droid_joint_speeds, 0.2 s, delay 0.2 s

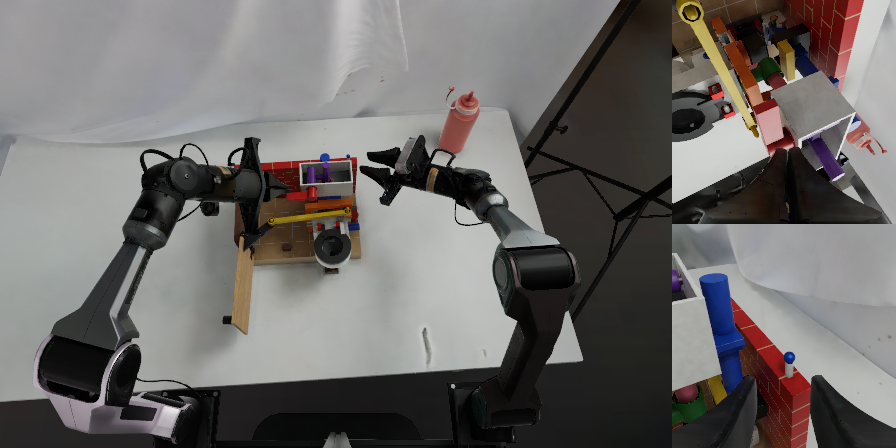R joints 5 119 -77 -83 -57 53, 481 -89 200, 45 86 -25, 89 -46 1, 31. L joints -14 95 -85 -35 57 -83, 378 89 278, 35 -59 -73, 89 -3 45, 0. Camera -7 -10 940, 42 0 -91, -3 -100 -1

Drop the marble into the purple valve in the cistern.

[0.00, 0.01, -0.02, 0.00, 0.00, 0.01, 0.70, -0.01, 0.01, -0.03, 0.03, 0.00, -0.04, 1.00]
